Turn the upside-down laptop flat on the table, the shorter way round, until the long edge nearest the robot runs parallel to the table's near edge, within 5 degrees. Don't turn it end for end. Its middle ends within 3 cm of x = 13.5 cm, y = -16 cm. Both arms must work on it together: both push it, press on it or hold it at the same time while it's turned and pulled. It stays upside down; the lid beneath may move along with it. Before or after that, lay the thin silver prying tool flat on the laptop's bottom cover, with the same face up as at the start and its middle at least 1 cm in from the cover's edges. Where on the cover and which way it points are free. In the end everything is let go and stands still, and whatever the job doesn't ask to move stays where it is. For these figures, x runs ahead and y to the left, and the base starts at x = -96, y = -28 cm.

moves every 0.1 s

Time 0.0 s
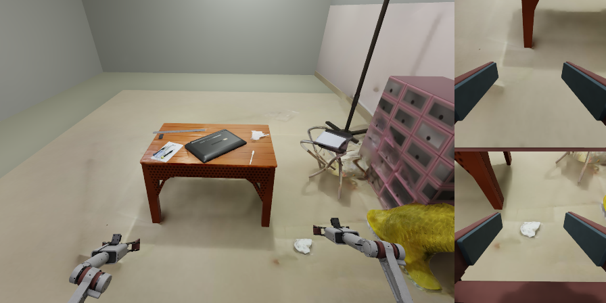C534 R607697399502568574600497500078e610656253 L400704383498566575600501503078e398658235 E500534

R497495495499501500460 L507495499499503501460
R492490489497501500460 L515488498498507502460
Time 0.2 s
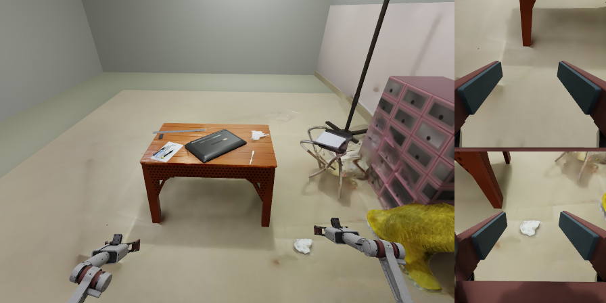C534 R606696397503569572600497499059e609656253 L402704383499567574600501500060e396658236 E500534

R483480478494503502462 L531475496495515504467
R477469468492505502480 L543464494492521506486
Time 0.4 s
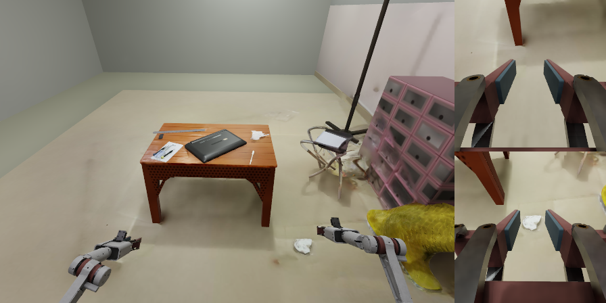C534 R603692392504573568600498495032e605656253 L410698381506571570599505486037e390656240 E500534

R474465465491505502495 L548458494492524507500
R473465464491505503500 L550456495493525508500
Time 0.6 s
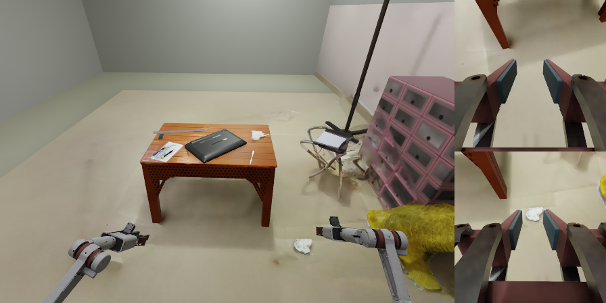C534 R597684383506579562600500491029e600656254 L420690380515576563594509468036e383654250 E500534

R473464464491505503500 L550457494492525507500
R472462464491505502500 L549454496492525507500
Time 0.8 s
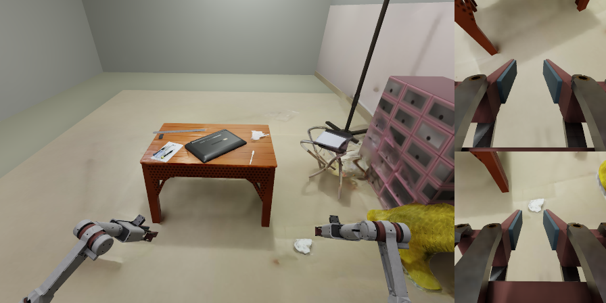C534 R592677375507583555599501486029e595656257 L431681378522582553586510449036e380649262 E500534

R472463465491504502500 L549455495492525507500
R472463466491504503500 L549456494492524507500
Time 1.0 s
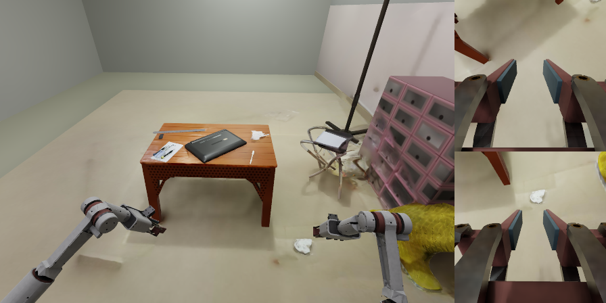C534 R587669367508588548598501482029e590654262 L442671376527586543574511433036e380643277 E500534

R473464465490505503500 L549455496493524508500
R473463465491505502500 L550456495492525507500
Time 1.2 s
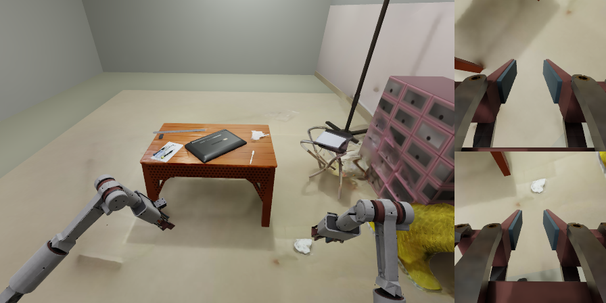C534 R581661359508591540597501478029e585651268 L452663375529591531559509420036e384635291 E500534

R473462466492505502500 L549455495492525507500
R474463466491505502500 L549454496493524507500
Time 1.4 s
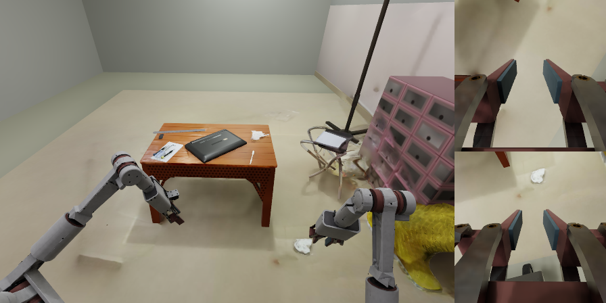C534 R576654351508594532596501473029e580648275 L463654373529594519542506409036e391626304 E500534

R476467470492504502500 L544462495493521506500
R479471475494503502500 L537467496494518506500
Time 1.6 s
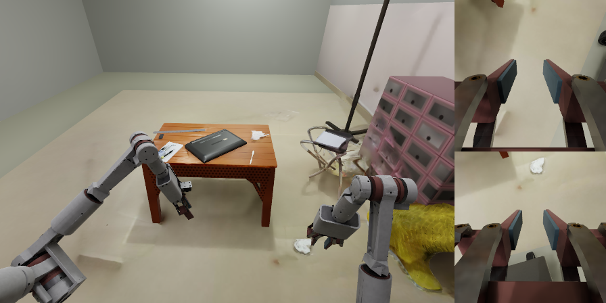C534 R571647344508596526595501470029e577644281 L472646372527596510527502404036e399617313 E500534

R486481483496502501500e500489520 L526476498496512504500
R492488492498501501500e506493514 L516486499498506502500
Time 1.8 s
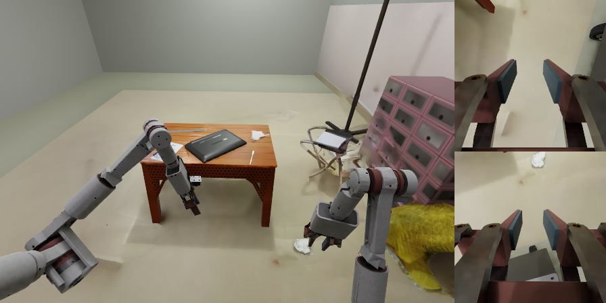C534 R568643341507597523595501468029e576642285 L477641372525597505519500402036e404611318 E500534

R498494496 L506495499
hold
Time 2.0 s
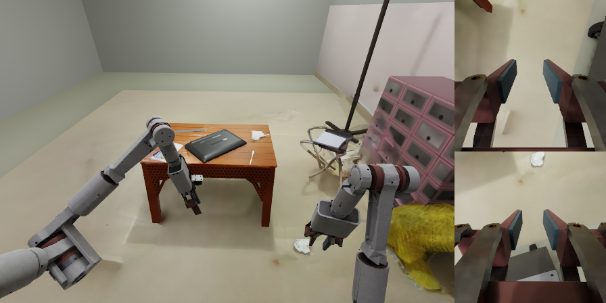C534 R568642341507597523595501468029e576641286 L477641372525597504518500402036e405610318 E500534

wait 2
B505501500
B510501500
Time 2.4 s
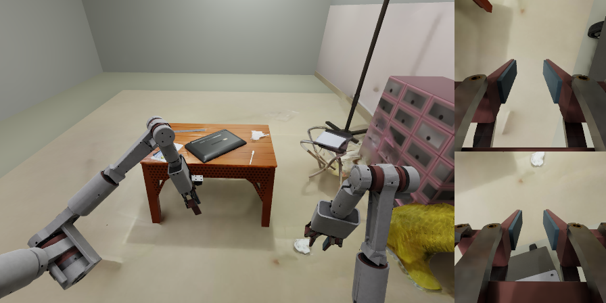C534 R568642341507597523595501468029e576641286 L478641372524597504518500402036e405610319 E500534

B515502501
B518502501
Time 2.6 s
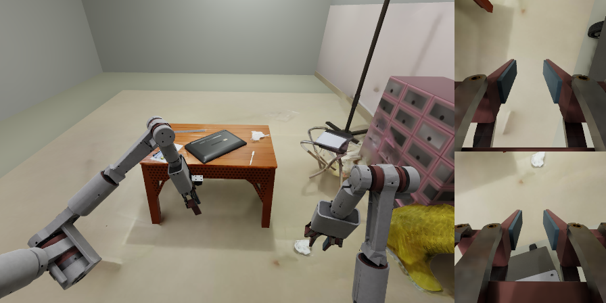C534 R568642341507597523595501468029e576641286 L478641372524597504517500402036e405610318 E500534

B519503502
B519503502
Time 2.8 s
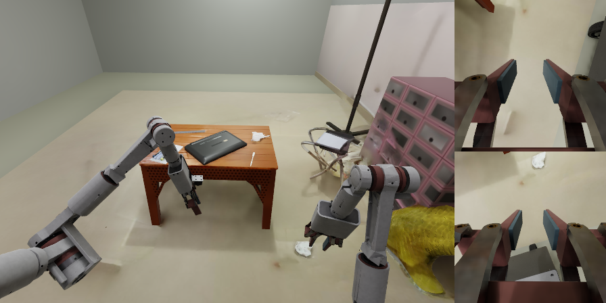C534 R568642341507597523595501468029e576641286 L478641372524597504517500402036e405610318 E500534

B519503502
B519503502
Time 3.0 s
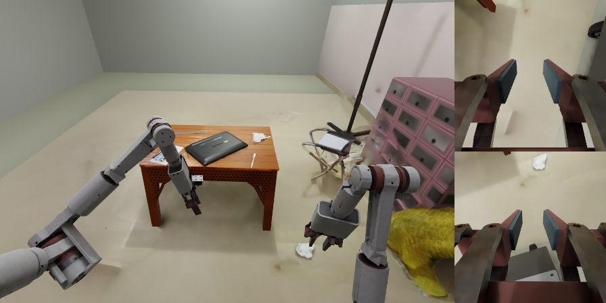C534 R568642341507597523595501468029e576641286 L478641372524597504517500402036e405610318 E500534

B519503502
B519503502
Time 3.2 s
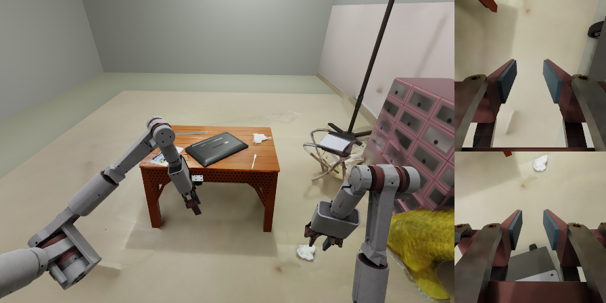C534 R568642341507597523595501468029e576641286 L478641372524597504517500402036e405610318 E500534

B519503502
B519503502
